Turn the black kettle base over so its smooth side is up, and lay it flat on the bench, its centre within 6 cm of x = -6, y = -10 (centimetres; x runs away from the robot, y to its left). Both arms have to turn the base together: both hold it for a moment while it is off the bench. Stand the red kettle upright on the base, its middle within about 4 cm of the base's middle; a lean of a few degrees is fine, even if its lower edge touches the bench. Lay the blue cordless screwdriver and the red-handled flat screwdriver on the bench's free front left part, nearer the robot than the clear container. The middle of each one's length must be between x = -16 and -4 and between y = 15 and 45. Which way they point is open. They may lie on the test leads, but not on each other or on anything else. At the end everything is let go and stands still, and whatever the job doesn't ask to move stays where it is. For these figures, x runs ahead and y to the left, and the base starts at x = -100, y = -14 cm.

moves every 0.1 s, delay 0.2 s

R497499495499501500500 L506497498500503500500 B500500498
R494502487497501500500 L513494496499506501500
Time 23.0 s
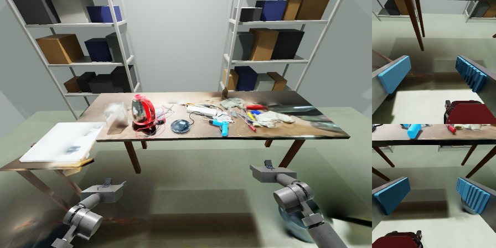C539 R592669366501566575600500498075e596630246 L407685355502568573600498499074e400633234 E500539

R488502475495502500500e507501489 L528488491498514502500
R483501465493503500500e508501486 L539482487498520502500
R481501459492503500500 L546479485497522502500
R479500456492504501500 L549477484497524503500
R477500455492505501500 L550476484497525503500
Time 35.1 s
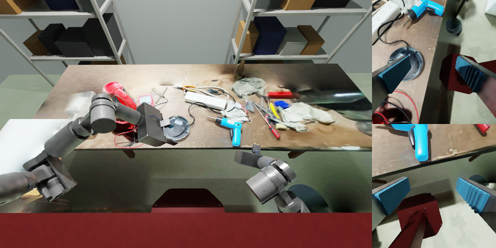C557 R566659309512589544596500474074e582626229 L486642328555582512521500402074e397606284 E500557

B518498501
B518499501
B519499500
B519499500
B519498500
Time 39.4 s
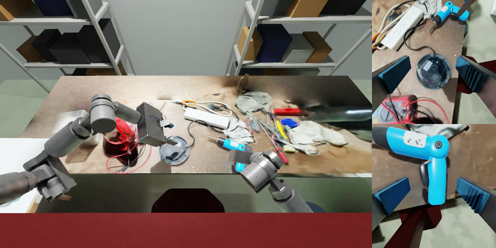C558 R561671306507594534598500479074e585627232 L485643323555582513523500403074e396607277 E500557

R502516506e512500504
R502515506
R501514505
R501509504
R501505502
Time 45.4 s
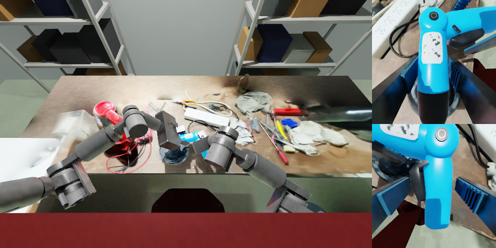C558 R514660317485594531590500543071e573616262 L498660326555583512522500402042e410611275 E500557

R501494498
R502488496
R505474491500501500500
R507462488e502491516
R520469491498514504500e509495512 L495499493500500502490
R535479495496527507500 L489499486499501503490
R541493498494534509500 L476499471499503505490
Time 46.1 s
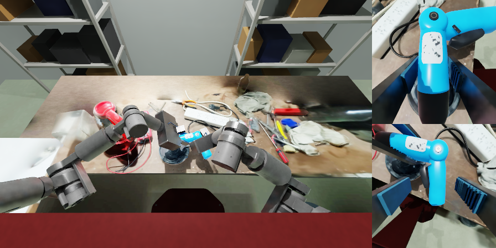C558 R517647314485594532592502539071e573614264 L498660326554583512522500402042e409612274 E500557

R542502501494537510500 L467498458499504507490e484515480
R543505502494538509500e516509491 L458499453498505509490e481516475
R542504502494538509500e517507494 L452499451498504509490
R543504503494537510500 L443501464499502506490
R543505503494537510500 L436503476499501504490
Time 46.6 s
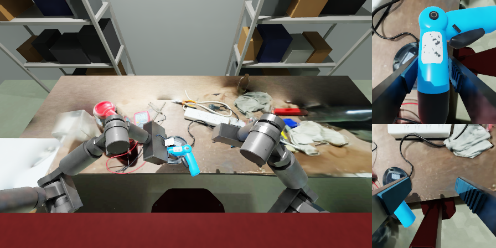C558 R538644314489595530594519473071e578618261 L483658307545589507516500401042e400616266 E500557

R543507502494538509500 L432504488
R542507502495538509500 L431504496500499501490e446490472
R543507502495538509494e513504494 L430504500500497501490e436474476
R543508502495538509494e516497491 L430504500
R544508503495538509493 L432504505500496499490
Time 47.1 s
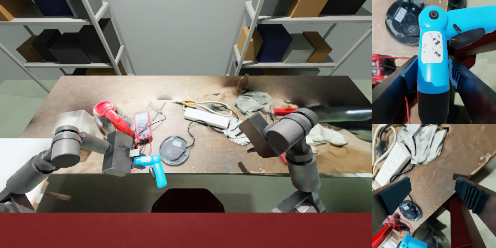C558 R561648316492596527549527417069e582621256 L449659298541591506515499401042e375613253 E500557

R544508503495538508495 L436504511501493497490
R544509502495538508493 L446505524502488493490
R544510502495538508494 L456505534503485490490
R544511503495539508491 L469515532503486491490
R544511503496539507493 L478525525502489492490
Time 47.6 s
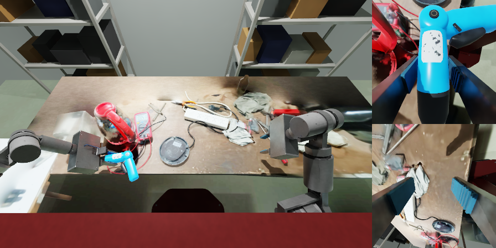C557 R581658321494597522476520405058e583626258 L414667312547588513527500404042e348603246 E500557

R544511503496538507491 L490532512501495495490
R544511503496538508493 L498535503
R542515503496536507492 L501526500
R538520503496533506493 L501516500
R522525502498519504500 L500509500
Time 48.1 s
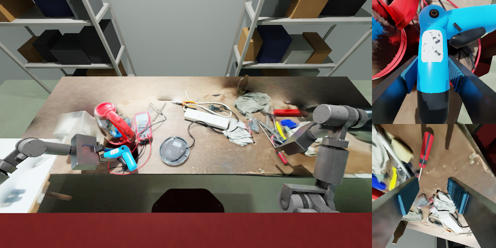C557 R604665323494598518417505445043e586625261 L406682320552583521538499408041e351606243 E500557

R508529501499506501500 L500505499
R502521500 L500501500500500500521
R501513499 L500500500500500500521
R500505500 L500500499500500501516
hold
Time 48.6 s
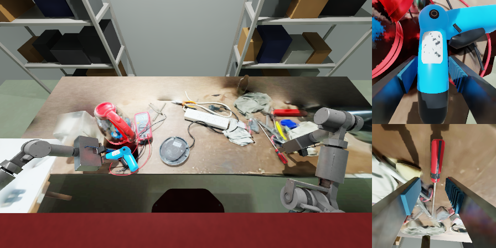C557 R613676324494598516406500466039e588625261 L406685321552582522539500408054e352608243 E500557

hold
hold
hold
R499502499500501500500 L497493499
R498503498501502500500 L495486498
R496507498501503501500 L491471495
